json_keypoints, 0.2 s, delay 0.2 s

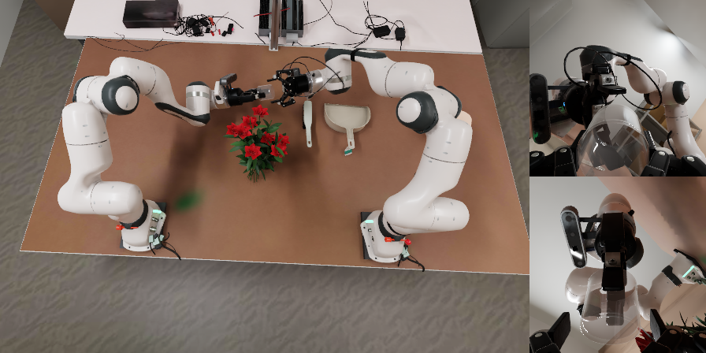R 505 -3 250, -34 94 4, -67 -21 -72, 87. L 505 11 239, -4 -94 33, -74 25 62, 62. Camera -184 -8 1227, 31 1 -95, 5 -100 1
{"right": {"points": [546.3, -116.0, 245.6, 540.7, 8.1, 288.3, 469.8, -14.8, 212.0]}, "left": {"points": [510.4, 124.0, 200.2, 474.8, 20.8, 264.7, 536.1, 0.5, 213.7]}}

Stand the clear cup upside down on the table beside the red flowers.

{"right": {"points": [548.5, -111.5, 240.4, 535.0, 10.3, 271.6, 482.1, -7.1, 214.2]}, "left": {"points": [510.9, 124.1, 200.4, 475.6, 20.9, 265.1, 536.6, 0.7, 214.2]}}
